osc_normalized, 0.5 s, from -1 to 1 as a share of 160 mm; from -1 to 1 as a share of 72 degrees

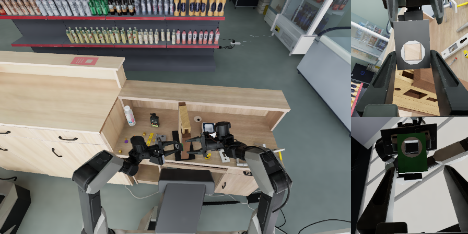R 324 -48 354, -6 99 -15, -59 -15 -80, 51. L 328 14 349, 27 -96 -3, -53 -13 -84, 35. Camera -59 5 1013, 65 1 -76, 1 -100 0

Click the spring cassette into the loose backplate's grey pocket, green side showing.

[-0.004, 0.073, 0.035, -0.002, -0.006, 0.011, 0.06, 0.000, 0.000, 0.000, 0.000, 0.000, 0.000, 1.00]
